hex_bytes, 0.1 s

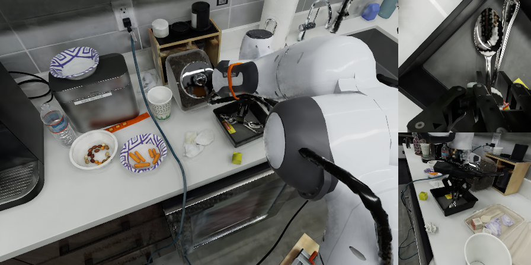R 157 725 603, 0 100 -1, -32 0 -95, 24. Camera 759, 0 80 60, 100 0 0

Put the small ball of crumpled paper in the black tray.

7FD7F67F6800800800B35
